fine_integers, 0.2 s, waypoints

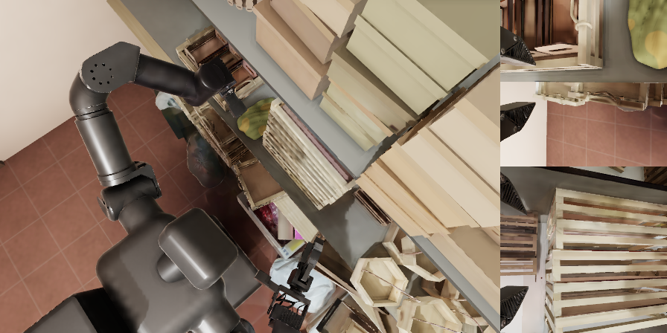R 347 -191 547, 91 38 -15, 15 3 99, 82. L 409 463 538, 0 44 -90, -100 0 0, 46. Camera 156 -89 1531, 18 22 -96, 78 -63 0
34742,-19062,54672,11063,16172,14180,8223,40873,46302,53769,-19735,19631,4558,4558

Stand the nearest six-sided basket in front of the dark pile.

35089,-26005,58231,11413,16177,13183,8222,40870,46297,53767,-19716,19643,4544,4600
